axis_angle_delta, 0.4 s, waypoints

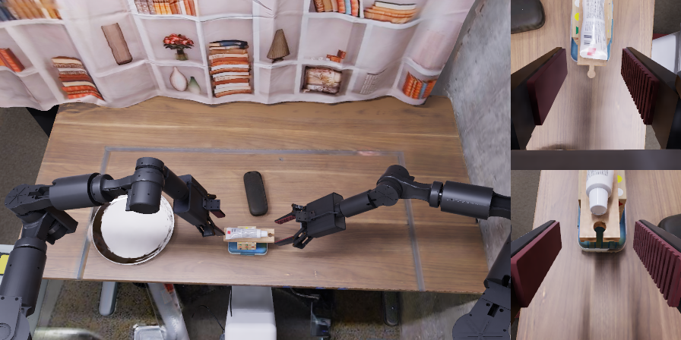R 390 -92 145, 0 65 -76, 100 0 0, 57. L 390 77 205, 1 -34 -94, -100 -3 0, 45. Camera -41 -15 1340, 47 0 -88, 1 -100 1

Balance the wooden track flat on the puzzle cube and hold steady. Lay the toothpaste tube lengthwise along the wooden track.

right position: 0.2 -7.9 3.0; rotation: -0.17 0.25 -0.95 1.0; gripper: 5.8
left position: 0.1 0.1 0.2; rotation: 0.72 -0.01 -0.69 0.2; gripper: 4.6
